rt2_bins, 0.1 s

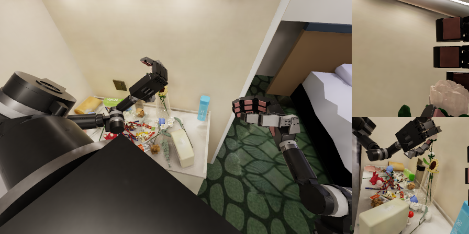R 545 75 414, 10 83 54, 54 41 -73, 83, tips -31 89 164, -3 175 199, -8 200 174, -6 219 146. L 562 563 423, 98 -1 -19, -19 7 -98, 29, tips -23 -99 155, -26 -141 157, -40 -145 120, -39 -163 94. Base. Head 39 49. Camera 99 39 819, 52 41 -75, 63 -78 0

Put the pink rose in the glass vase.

0 128 128 128 128 128 128 75 128 128 128 128 128 128 128 128 128 128 128 128 131 126 119 132 130 129 196 128 128 128 128 128 128 128 128 128 128 128 128 128 128 128 128 128
